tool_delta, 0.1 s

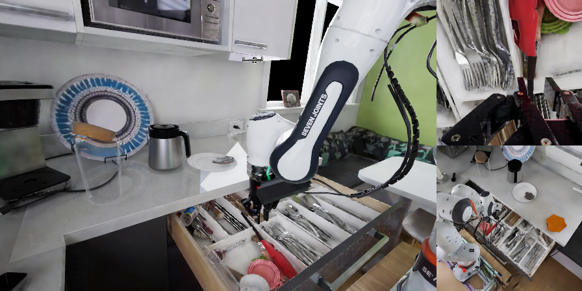R 157 425 581, 12 99 11, -93 15 -35, 28. Camera 378, 1 30 95, 100 -4 0

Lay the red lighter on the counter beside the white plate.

R503499522495501501501
